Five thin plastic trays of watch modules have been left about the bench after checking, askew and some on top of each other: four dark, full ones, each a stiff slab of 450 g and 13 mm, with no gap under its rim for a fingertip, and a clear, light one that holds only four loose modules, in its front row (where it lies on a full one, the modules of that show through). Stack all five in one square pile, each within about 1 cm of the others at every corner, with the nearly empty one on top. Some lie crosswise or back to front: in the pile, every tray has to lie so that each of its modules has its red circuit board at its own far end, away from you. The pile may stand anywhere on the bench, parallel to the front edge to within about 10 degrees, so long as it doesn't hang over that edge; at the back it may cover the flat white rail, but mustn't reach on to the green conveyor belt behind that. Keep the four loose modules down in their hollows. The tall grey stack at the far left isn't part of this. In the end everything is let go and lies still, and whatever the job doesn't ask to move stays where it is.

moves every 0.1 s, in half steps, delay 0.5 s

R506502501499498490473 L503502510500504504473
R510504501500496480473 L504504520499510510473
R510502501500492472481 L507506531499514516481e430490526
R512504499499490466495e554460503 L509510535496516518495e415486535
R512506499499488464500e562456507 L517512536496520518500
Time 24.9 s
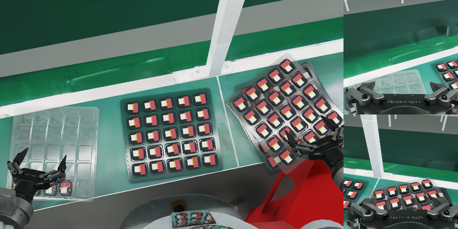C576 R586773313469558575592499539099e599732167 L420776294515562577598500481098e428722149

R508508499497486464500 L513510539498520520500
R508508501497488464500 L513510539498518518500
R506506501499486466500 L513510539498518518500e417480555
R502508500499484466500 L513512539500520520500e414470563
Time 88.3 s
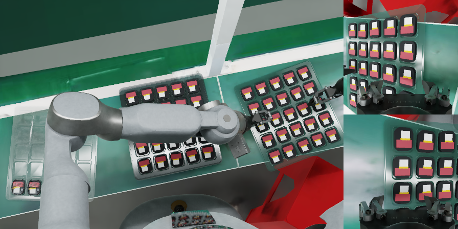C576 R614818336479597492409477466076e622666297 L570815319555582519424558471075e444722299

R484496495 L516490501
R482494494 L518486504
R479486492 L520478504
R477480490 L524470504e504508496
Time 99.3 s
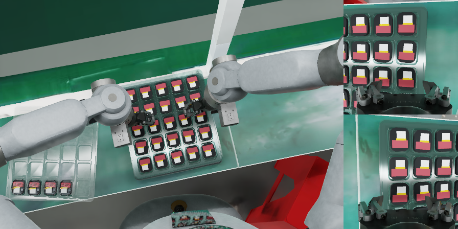C576 R520807323481598496404480481079e590663314 L477808313518598502404518478077e388705271

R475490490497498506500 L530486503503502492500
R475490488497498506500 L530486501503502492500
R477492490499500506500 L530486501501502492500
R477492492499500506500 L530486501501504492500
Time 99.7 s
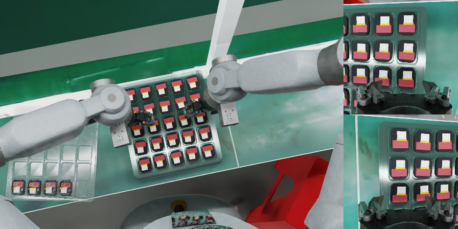C576 R520807323481598496404481480079e590663314 L477808313518598502404518478077e388705271

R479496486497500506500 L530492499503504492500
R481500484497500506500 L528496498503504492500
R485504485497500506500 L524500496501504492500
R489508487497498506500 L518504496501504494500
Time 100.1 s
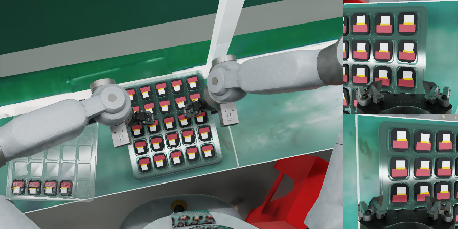C576 R520807323481598497404481481079e590663314 L477808313518598502404518478077e388705271

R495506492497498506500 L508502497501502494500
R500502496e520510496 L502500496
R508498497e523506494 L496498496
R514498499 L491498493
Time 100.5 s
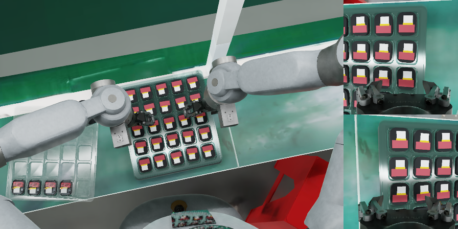C576 R520808322481598497404480481079e591664314 L477809313518598502404519480077e388705271

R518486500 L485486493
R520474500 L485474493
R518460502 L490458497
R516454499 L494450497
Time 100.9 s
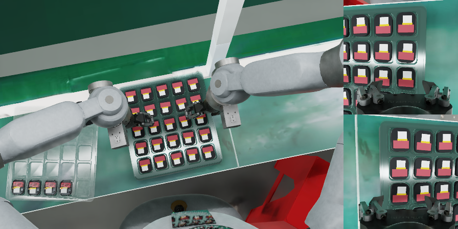C576 R521809322478598496404478481077e593665313 L476809313521598502404521480075e386704269

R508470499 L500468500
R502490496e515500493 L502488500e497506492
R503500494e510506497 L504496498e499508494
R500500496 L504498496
